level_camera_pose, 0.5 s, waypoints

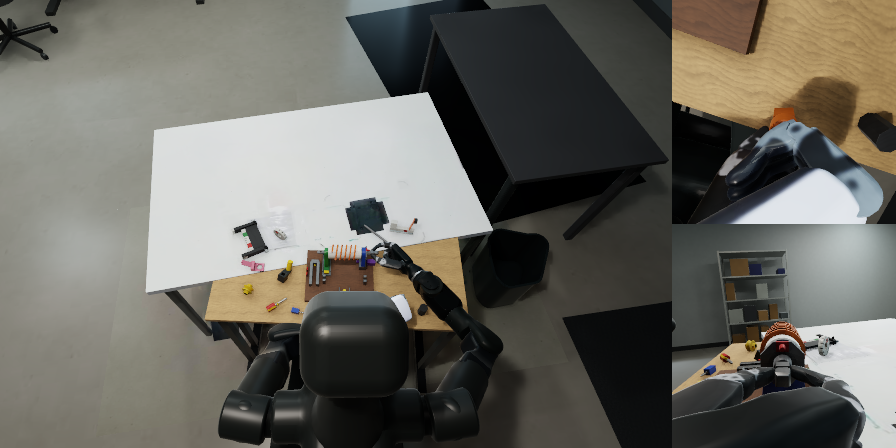R 124 1177 613, -99 -11 3, 3 7 100, 11, tips -22 109 162, -23 142 178, -27 98 112, -47 103 114, -64 103 107. L 188 1236 411, 2 100 -1, 95 -1 32, 28, tips 47 108 158, 49 161 162, 42 111 103, 62 113 95, 77 117 89. Camera 1272, 0 85 52, 100 0 0
R531794403401489503503507600011t500500500i500500500m500500500r500500500l500500500 L547809353502600499595499532028t500500500i500500500m500500500r500500500l500500500

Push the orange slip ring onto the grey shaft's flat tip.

R531795403401489504503508600000 L546801353502600499595499532000
